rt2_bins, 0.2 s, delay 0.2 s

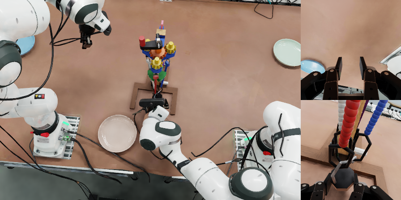R 209 6 37, 86 -8 -50, 4 -97 23, 44. L 380 396 237, -11 36 -92, -92 -40 -5, 36. Camera -283 21 1153, 39 2 -92, 8 -100 1

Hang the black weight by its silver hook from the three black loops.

0 128 128 128 128 128 128 43 119 121 142 128 128 127 151
